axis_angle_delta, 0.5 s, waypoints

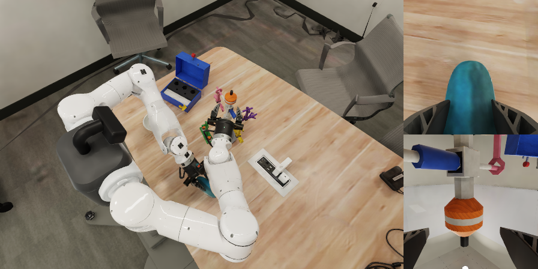R 512 -20 331, 76 65 1, -65 76 0, 76. L 278 -175 89, 15 -70 -69, -98 -22 2, 39. Camera 44 -447 1146, 31 41 -86, 79 -61 0

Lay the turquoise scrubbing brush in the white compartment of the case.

right position: -0.7 -0.7 0.2; rotation: -0.91 -0.24 -0.35 0.2; gripper: 7.6
left position: 0.0 0.0 0.0; rotation: 0.37 -0.01 0.93 0.2; gripper: 3.2
